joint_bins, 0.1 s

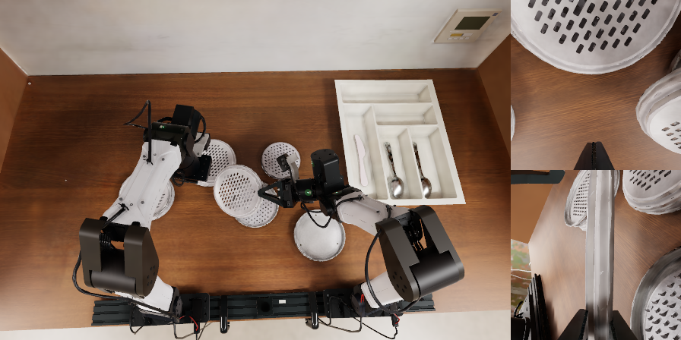R joints 19 97 37 17 -59 20, 281 2 117, 7 93 -35, 47 -34 -82, 12. L joints -12 100 80 -66 4 0, 326 176 132, 3 -9 -100, -20 -98 8, 0. Camera 35 45 931, 36 -3 -93, -3 -100 2

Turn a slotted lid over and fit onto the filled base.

125 131 139 99 129 130 0 122 129 119 136 127 116 0
